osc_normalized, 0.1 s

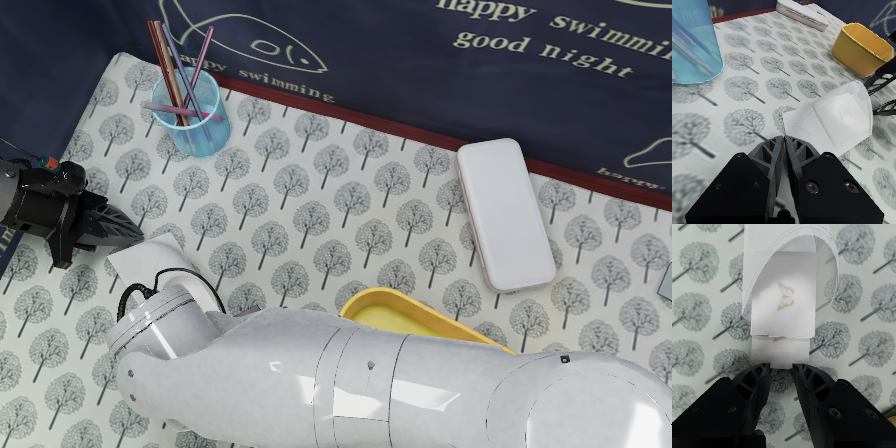R 285 144 21, 8 11 -99, 80 -60 0, 25. L 402 306 16, 10 -67 -73, -84 -46 30, 0. Camera 268 -16 757, 29 9 -95, 27 -96 -1

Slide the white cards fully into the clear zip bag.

[0.031, 0.043, 0.001, 0.000, 0.000, 0.000, 0.36, 0.000, 0.000, 0.000, 0.000, 0.000, 0.000, 1.00]
